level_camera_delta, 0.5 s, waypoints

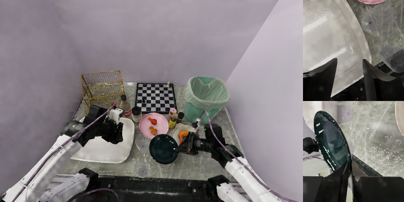R 158 670 235, -72 59 36, 64 77 2, 4. L -156 637 282, 44 80 40, 83 -20 -53, 46. Camera 809, 2 77 63, 100 -3 0

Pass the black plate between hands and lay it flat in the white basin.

R461448492498497499496 L537482478481483471499
